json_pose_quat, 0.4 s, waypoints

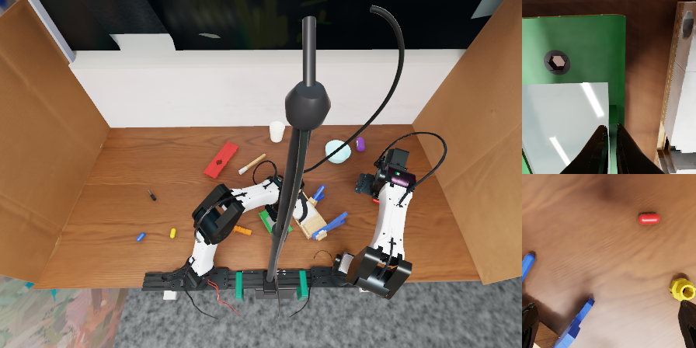R 243 -364 220, 38 -17 -91, -42 -91 0, 84. L 234 -59 50, 4 -16 -99, 44 -88 16, 4. Camera -184 42 995, 55 -2 -84, -2 -100 1
{"right": {"position": [0.243, -0.364, 0.220], "rotation": [0.044, 0.954, -0.209, 0.211], "gripper": 0.084}, "left": {"position": [0.234, -0.059, 0.050], "rotation": [0.082, 0.970, 0.228, 0.003], "gripper": 0.004}}

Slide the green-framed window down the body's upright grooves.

{"left": {"position": [0.240, -0.080, 0.049], "rotation": [0.097, 0.968, 0.231, 0.008], "gripper": 0.000}}
